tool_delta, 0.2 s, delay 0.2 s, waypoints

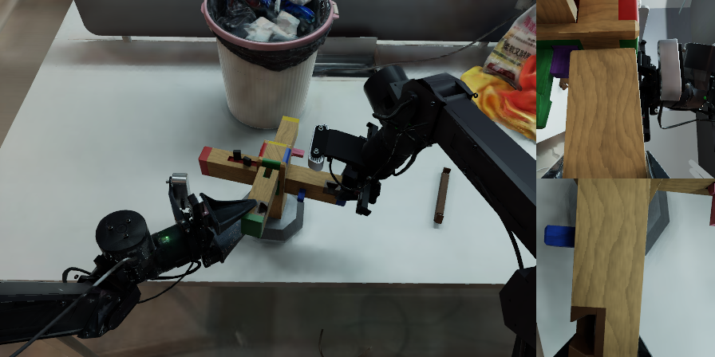R 139 575 394, -35 93 9, 25 0 97, 32. L -19 540 322, 87 3 49, 2 -100 3, 44. Camera 716, 2 81 58, 100 -2 0

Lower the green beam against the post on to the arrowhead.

R500501500499499500486 L504506503497501502486
